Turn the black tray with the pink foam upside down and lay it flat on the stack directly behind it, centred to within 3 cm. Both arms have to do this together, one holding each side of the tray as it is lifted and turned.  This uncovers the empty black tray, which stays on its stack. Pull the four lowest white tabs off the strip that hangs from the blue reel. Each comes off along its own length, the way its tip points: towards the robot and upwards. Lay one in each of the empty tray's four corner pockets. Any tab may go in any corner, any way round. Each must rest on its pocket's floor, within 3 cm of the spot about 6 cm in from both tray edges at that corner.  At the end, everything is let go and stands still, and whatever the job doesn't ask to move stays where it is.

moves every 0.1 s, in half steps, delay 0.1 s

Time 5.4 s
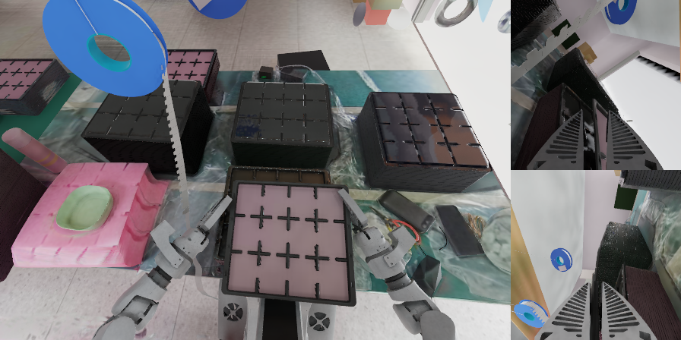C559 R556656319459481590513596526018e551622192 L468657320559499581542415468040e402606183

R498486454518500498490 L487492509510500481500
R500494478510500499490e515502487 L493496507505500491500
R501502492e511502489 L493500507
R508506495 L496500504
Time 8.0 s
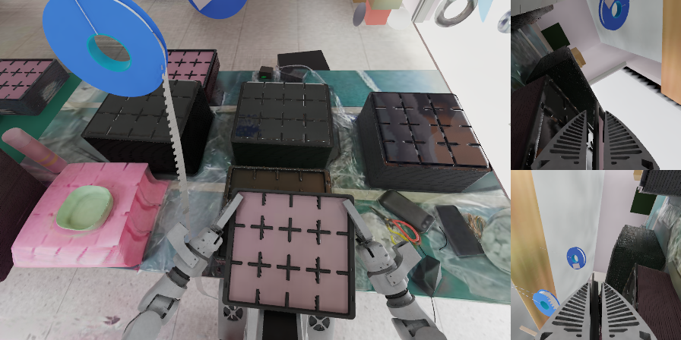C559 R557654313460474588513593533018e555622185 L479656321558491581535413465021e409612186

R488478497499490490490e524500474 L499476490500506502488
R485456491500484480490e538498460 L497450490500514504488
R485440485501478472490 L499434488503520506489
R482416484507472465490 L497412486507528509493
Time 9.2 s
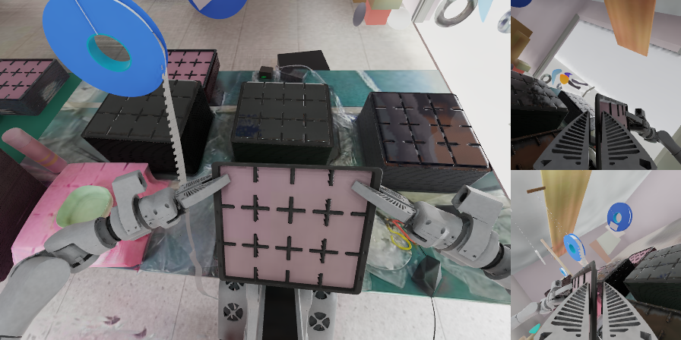C559 R547605305415495553543552574021e590615182 L477608313592498539532449420019e381584199

R515444511536490454490e577456523 L500422500545518534490
R513460511534494453490 L496434502545514534490
R513470515536496452490 L498442502545510534490
R518480516535500450490 L502462496544508536490
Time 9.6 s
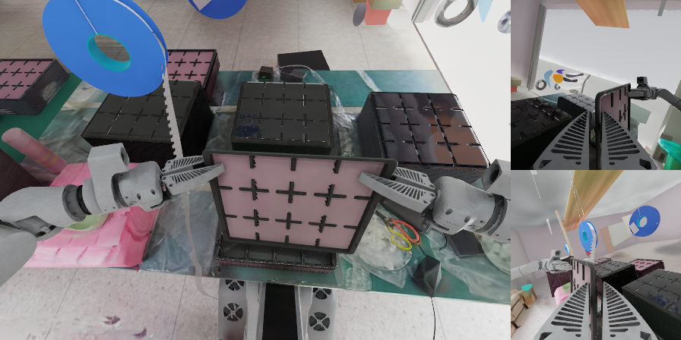C559 R547594304411508546546518587021e602608186 L476595314594511531533484407019e377575203

R520492516533502451490e551456489 L503484494542506538490
R520506520531504449490e551452483 L506500497538504539490
R520518522529506447490 L506508499536504541490
R516518525529506449490 L507512505534502541490
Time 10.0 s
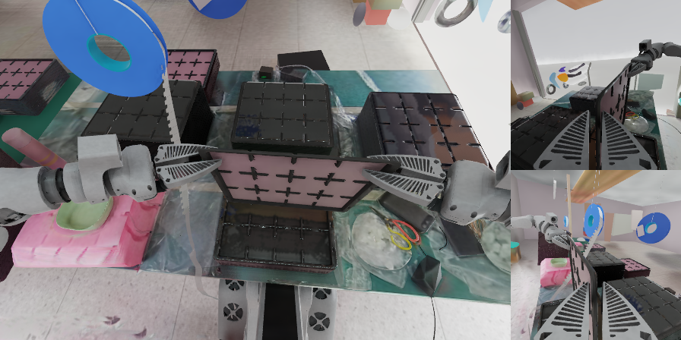C559 R548594307418528550547482586020e610601185 L475594315589529535530521407018e375569202

R512516525527504449490 L505514512534500541490
R510514525527506451490e527468485 L504516516534496541490
R508512525530508453490e520472478 L506518518536494539490
R507522527532508455490 L506528522536492537490
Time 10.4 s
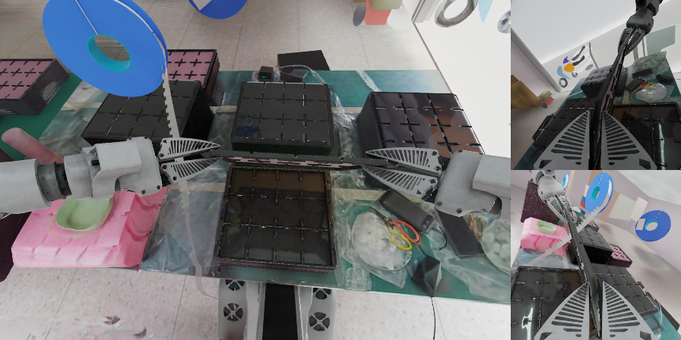C559 R551598313434543562540450577019e614596182 L474597321576543549523552418017e374564201

R503524534532510457490 L506532526537490535490
R500538542532512459490 L503542534537488533490
R496554547532514461490 L500554542537488533490
R495560553533514463490 L499560550539486530490
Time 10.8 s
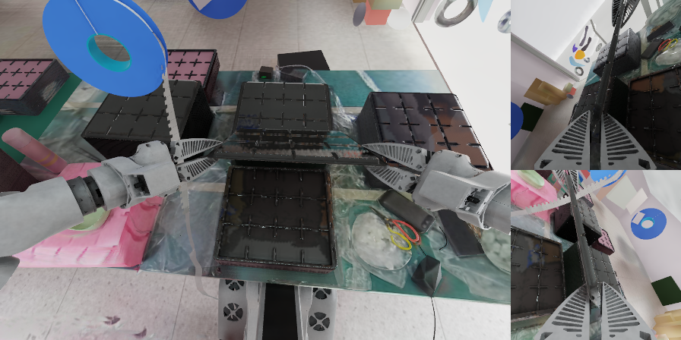C559 R553605323455542579527422557018e615594178 L473605330559543568514578439015e374562202

R494562559533514465490 L499562556541484528490
R495562569537512466490 L502562564543486526490e516518579
R495556579541512468490 L507554574544488524490e527576576
R496548587540512472490 L509540592550488519490e544620564
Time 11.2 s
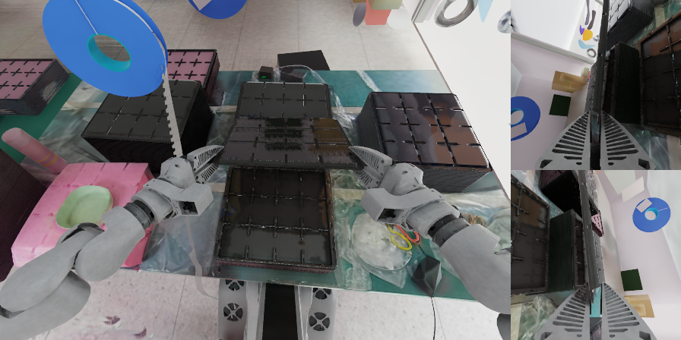C559 R554624336475531592510407534017e612597181 L469624341542534584503592461015e378568213

R497540593540510478490 L508536606554488517490e564644556
R496548585535508485490 L510546602547490512490e575638547
R495564571529506487490 L508548586535490505490
R490566545519502492490 L507546552522496500490
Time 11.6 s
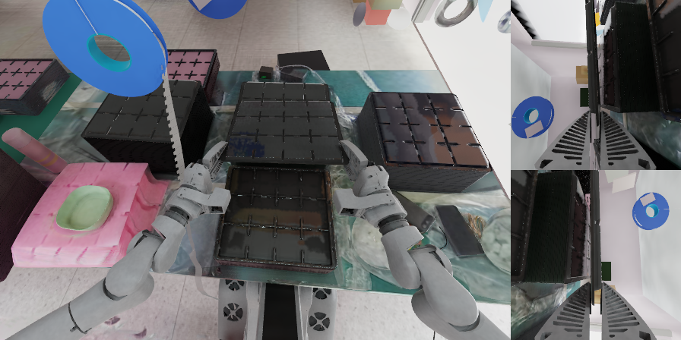C559 R556636352485510598499400509017e601609188 L469637358532511594494599490015e388589221

R491562527510500497490 L509548529514500499490
R491550515506498499490 L509540515510502499490
R491548509504498498490 L509538509506500497490
R488540505 L507534505
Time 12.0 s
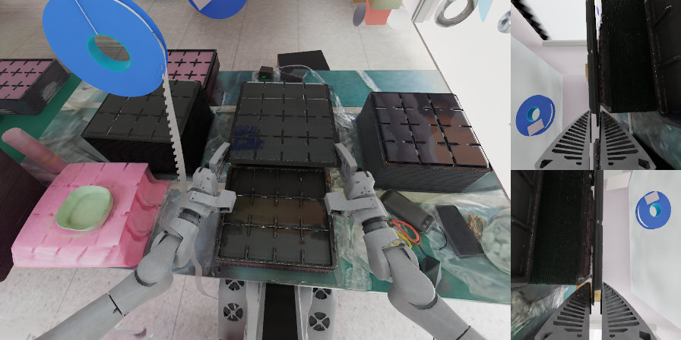C559 R556646355486504599498400504017e592614193 L469646362531504595495600497015e396598225

R488534503 L506530503
R488518501 L508516501
R488506499 L508504499
R488500499 L508500497
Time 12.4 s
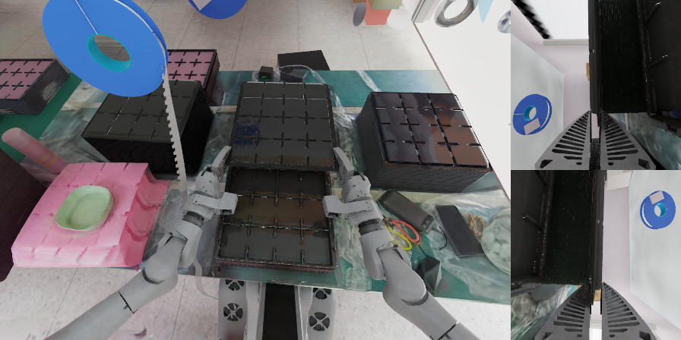C559 R556651356486504599497400504017e590616194 L469650363531503595496600498014e399601226

R488502499 L506500497
R488502497 L506500497
R488500497 L508500497
R488502499 L508500497
R488502499 L506500497
R488500497 L506500497
R488500497 L508500497
R488500499 L508500497
R488502499 L506500497
R488502497 L506500497
R488504497500496500535 L508504497500502500538
R488506499502496500535 L508506497500502500538
R487506485502498498526 L507504485502502504526
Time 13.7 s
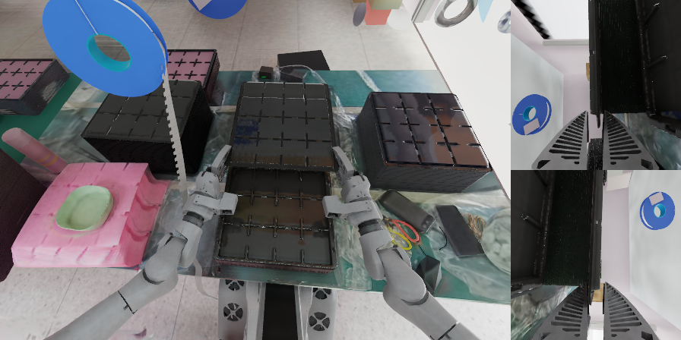C559 R556651356485503599498400503046e590616193 L470652362531504595496600497047e399601225

R483504471499500494505 L506498475503502506505
R477504444499502490500 L503500451503500510500
R475508424501504486500 L503502431503498514500
R472512414500504484500 L505506421503498514500
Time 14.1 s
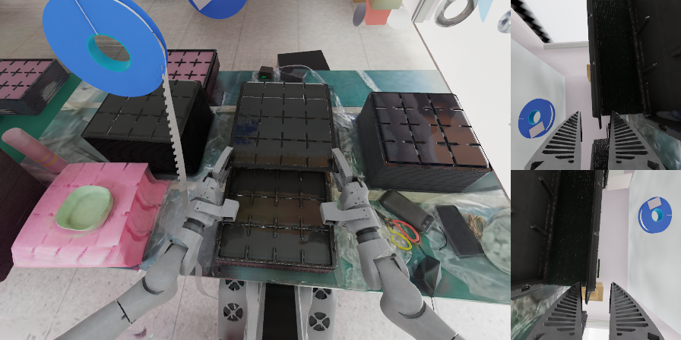C559 R553650349487502599493400501050e590616189 L471650356532503595491600500050e398601223

R474512414499504486500 L505506421503498514500
R482510433497502490479 L502506442501498510479
R485510453497502492479 L500506460501498506479
R479506474499500494462 L508502475500500504462
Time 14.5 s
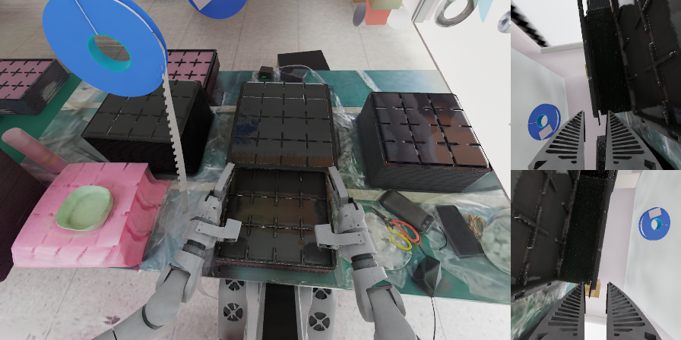C559 R549650334491503599484401502028e590615179 L472650342530503595483598502028e396601216

R473506487500500498472 L518502482500500502472
R480504504500500500492 L514500503500500500492
R490506517 L510500517
R493502529 L507498529
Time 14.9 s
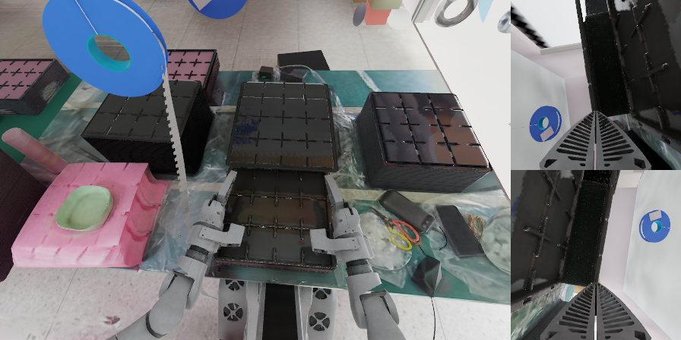C559 R547651334491503600484401502000e588616179 L474651342530503595482598502000e397602216

R491502533 L511500533
R492502547 L511500547
R496504559 L510498559
R498500566 L510496567
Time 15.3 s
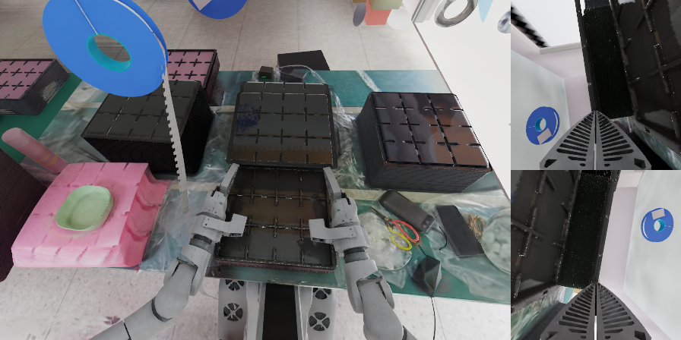C559 R547651342491503600483401501000e586617184 L476651349530504595482598502000e399603220

R500500568 L513496569
R503500570 L511494569
R503500572 L511494569
R504502560 L510496557
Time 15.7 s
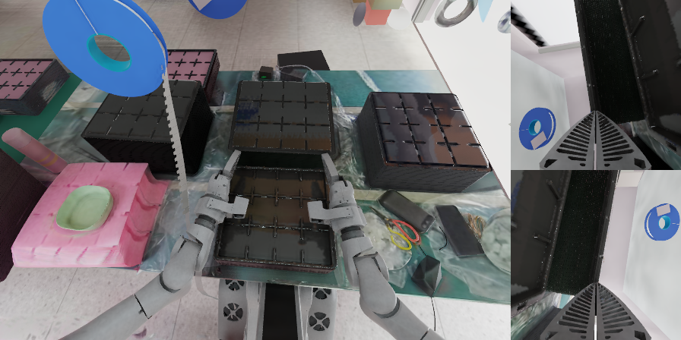C559 R547651355491503600483401501000e583619194 L477651362530504595482598502000e404604228

R502502546 L508496545
R498502524 L506498526
R495498511 L505496510
R494500503 L504500502
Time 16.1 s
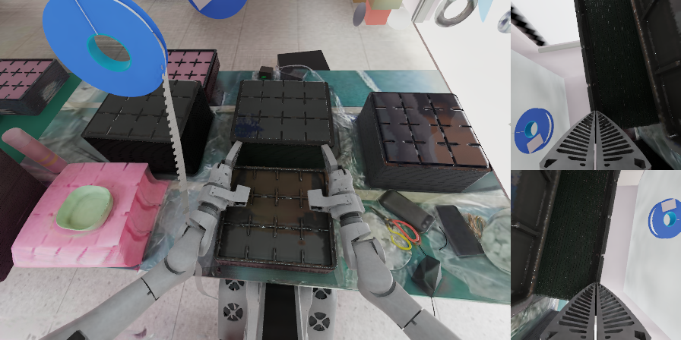C559 R548651362491503600484401502000e581619200 L478651370530503595482598502000e407604233

R494502503 L504500500
R494502501 L504500500
R494502501
R496502500
R496502500
R494502501
R496502500
R496502500
R496502500
R496502500
R496498484498498498540 L496500484495498494530
R499494470498498498540 L493498469491496487530
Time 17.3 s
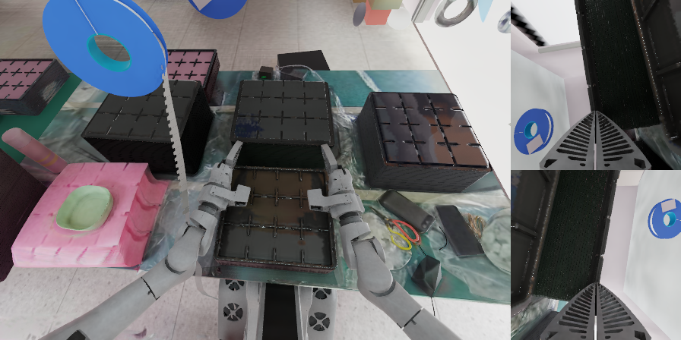C559 R548650362490504599484401502013e582618198 L479650369531504595484599501010e405604230

R516486436499502506540 L473498432481488474519
R532476411499506512525 L465500403474484462500
R559468400495512527515 L464506377468484455500
R575464398490514541505 L461510365463484449500
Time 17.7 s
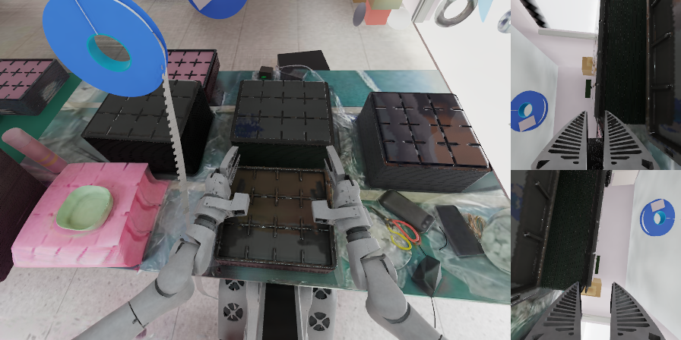C559 R552645346493504600495400504058e588616185 L474648353524513596512598484028e399602217

R577460398488516547500 L459514361461484449500
R575462398489516549500 L457520361461484449500
R575462398489516549500 L447530368461484449500
R571462397489516549500 L444536373461484449500
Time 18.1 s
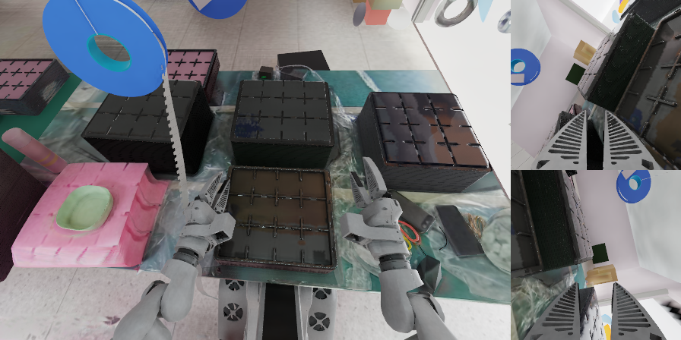C559 R569634328503510599533406509058e595608164 L464649328520529593551578464028e390595193

R563468402488514545500 L438542379461484449500
R558472408488512543500 L437546384461484447500
R542484432491510531500 L435542406463484449500
R525494451494506521500e473476444 L433536426465484453500
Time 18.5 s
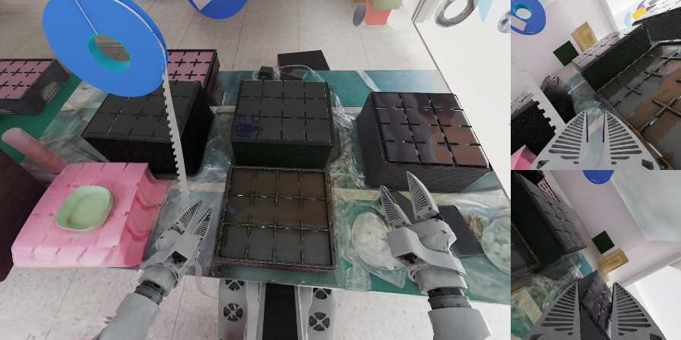C559 R581627312507518598560421511058e595599147 L451655309525545586579541456028e386584171

R516496478497504510500e481490472 L429524455468486457500
R509500491 L427522475470486459500
R506500499 L431518491472486464500
R506500499 L434520498473486468500
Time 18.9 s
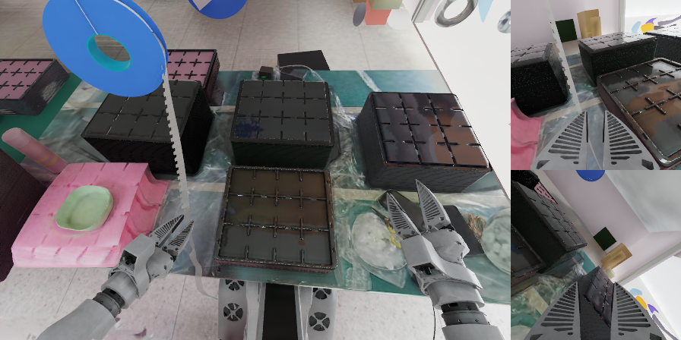C559 R582626309508520598564424511058e592596142 L438657303533553578591504459028e387578162

R506498499 L460524520482490478500
R506498501 L481534536489494487500
R508500501 L500530538495498494500
R506500499 L506526538
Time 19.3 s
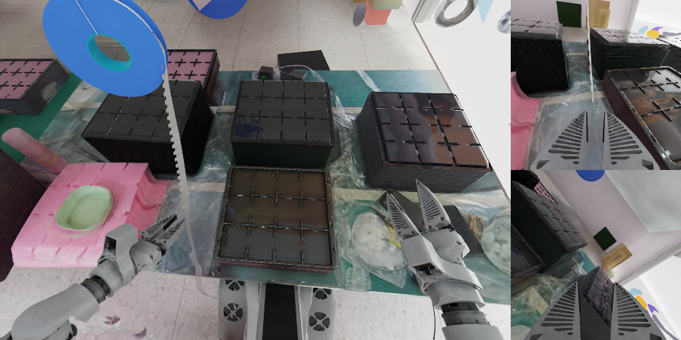C559 R582626309508520598564424511058e592596142 L435663308536556575592489463028e387582166

R506500499 L507524531
R508500501 L501520530
R506500501 L496514518
R506500499 L491508507
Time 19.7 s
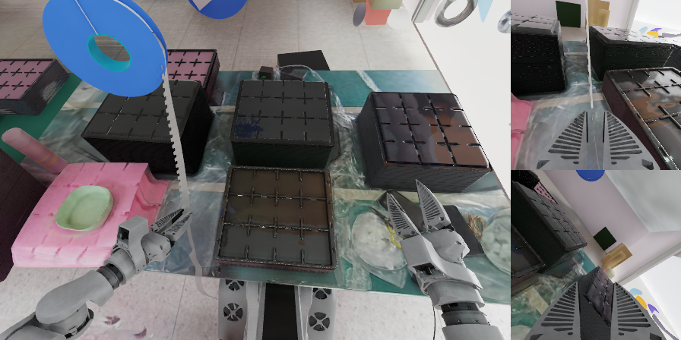C559 R582626309508520598564424511058e592596142 L437666313537555575592489463028e387586171

R506500499 L492506501
R506500501 L492508499
R506500501 L492508499
R506500499 L492506499e494492505
R508500499 L492508499
R506500501 L494508497
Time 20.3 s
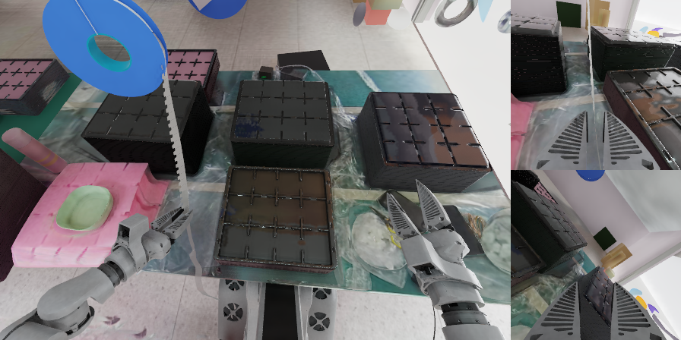C559 R582626309508520598564424511058e592596142 L437666314536555575592489463028e387586172

R506498501 L494506497
R506498501 L494506497
R506498501 L494506497
R506498501 L494504499
R506498501 L494504499
R506498501 L494504499
R506498501 L494504499
R504498502 L494504499
R504498502 L496504498
R504498502 L498504498
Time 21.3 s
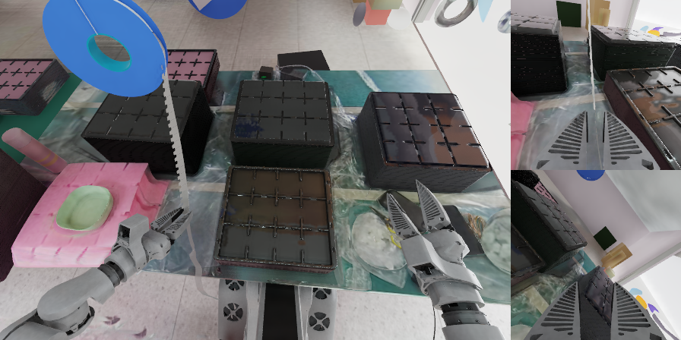C559 R582626309508520598564424511058e592596142 L436666314536556575592490463028e387586172

R504498500 L498504498
R504498500
R504498500
R504498500
R504498500
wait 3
L500500500500500500472
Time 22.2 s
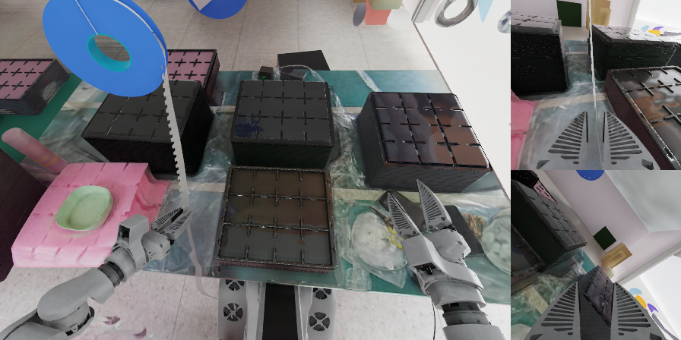C559 R583626309508520598564424511058e592596142 L436666313536556575592490463028e387586172

L500500500500500500472
L500500500500500500491
hold
L493490487
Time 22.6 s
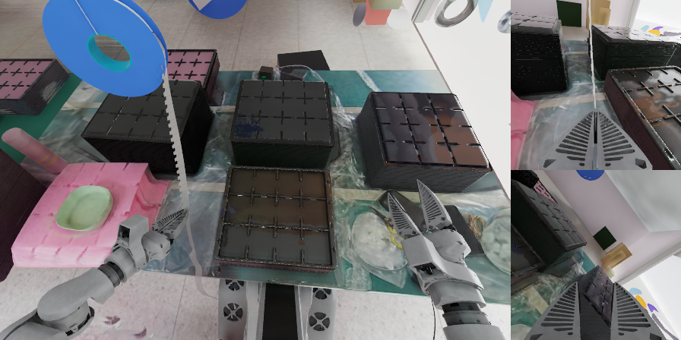C559 R583626309508520598564424511058e592596142 L436666313536556575592490463001e386585171

L488482475
L482474462
L485466451
L490474463
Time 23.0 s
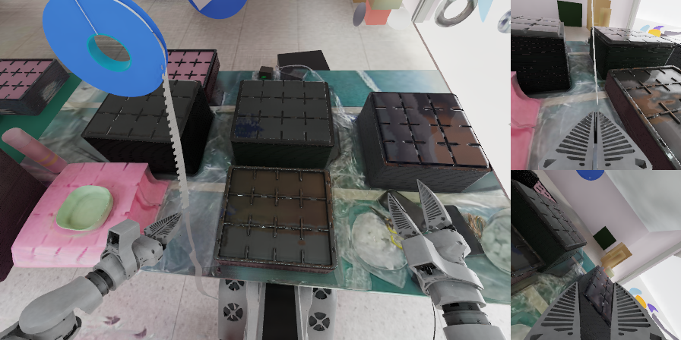C559 R583626309508520598564424511058e592596142 L432661307535556575593491464001e386581166

L498486476
L501490492
L504492500
L502492502
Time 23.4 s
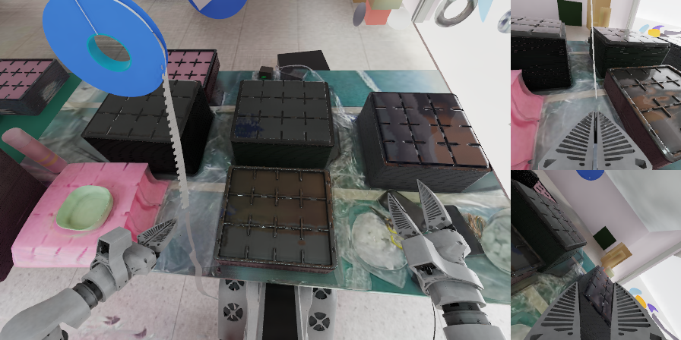C559 R583626309508520598564424511058e592596142 L431661304535557574593490464001e386578162

L502492502
L502494502
L502494502
L500494502
L500496502
L500496502
L500496502
L502496502
L502496502
L500496502
L500496502
L500496502
L500496502
L518496500498498498499
L534498499496498496499
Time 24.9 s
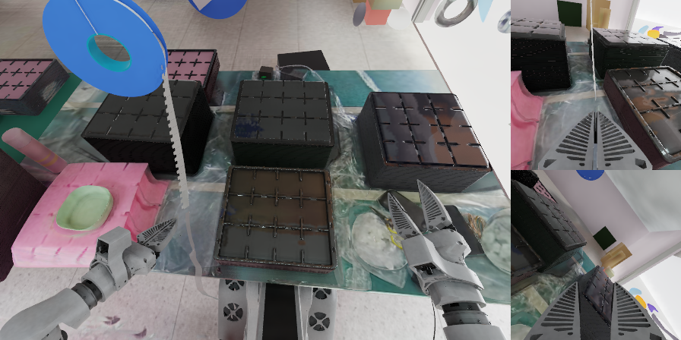C559 R583626309508520598564424511058e592596142 L432659304535556575593489464001e387579163

L570502497491496491499
L595502503487494487499
L617498521487494487499
L624494538489494489499
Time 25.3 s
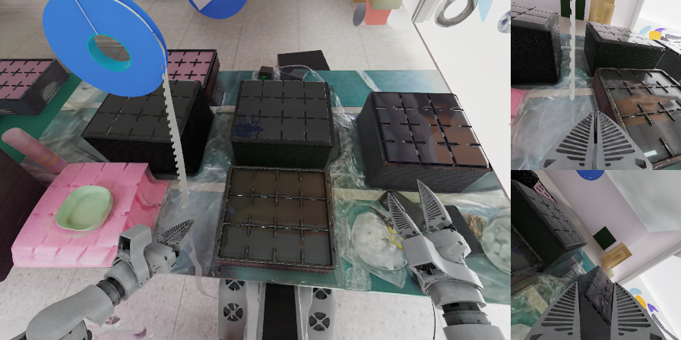C559 R583626309508520598564424511058e592596142 L451662303537560570593478470001e390587168

L626490552491494489499
L624488560493494489499
L625486564493494489499
L623488567491494489499
